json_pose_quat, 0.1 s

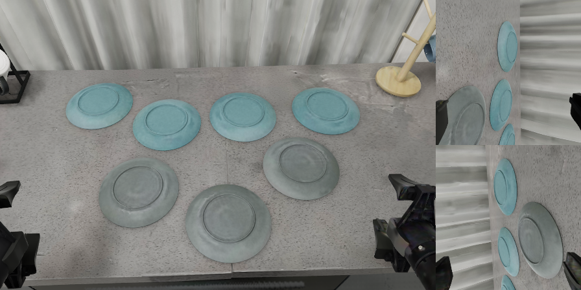R 271 -312 155, 91 -5 -41, -41 1 -91, 98. L 270 307 168, 92 6 -39, 39 1 92, 97. Camera 13 -5 657, 62 -2 -78, -3 -100 0
{"right": {"position": [0.271, -0.312, 0.155], "rotation": [0.371, -0.581, 0.604, -0.399], "gripper": 0.098}, "left": {"position": [0.270, 0.307, 0.168], "rotation": [0.375, 0.576, 0.602, 0.406], "gripper": 0.097}}

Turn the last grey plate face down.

{"right": {"rotation": [0.370, -0.582, 0.604, -0.399]}, "left": {"position": [0.270, 0.314, 0.157], "rotation": [0.365, 0.572, 0.613, 0.406], "gripper": 0.098}}
